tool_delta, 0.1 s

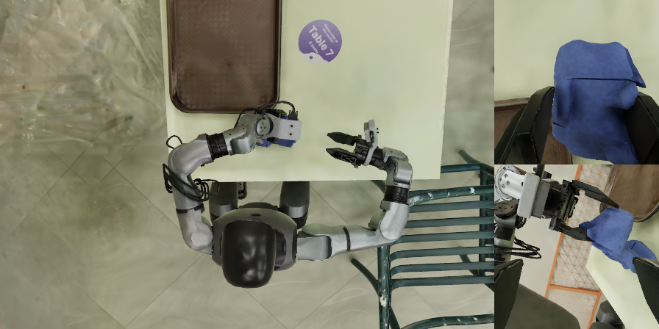R 178 1191 -227, -96 7 28, 15 95 26, 82. L 55 1247 -190, 47 87 -14, -14 -8 -99, 50. Camera 1361, -3 97 -23, 100 3 0

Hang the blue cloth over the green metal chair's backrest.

R500500506500500500491 L508503485500501507461
